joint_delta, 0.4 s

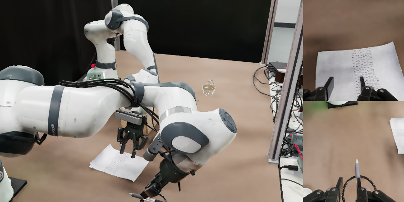R joints -34 60 61 -67 -35 69 -150, 574 -508 183, -58 4 -81, 14 99 -6, 27. L joints -38 59 -27 -77 -4 151 59, 392 -192 53, -14 -49 -86, -97 26 1, 52. Camera 779 -1181 852, -24 85 -46, 96 28 0

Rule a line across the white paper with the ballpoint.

R502524529512488491484501 L492507506518508498491501
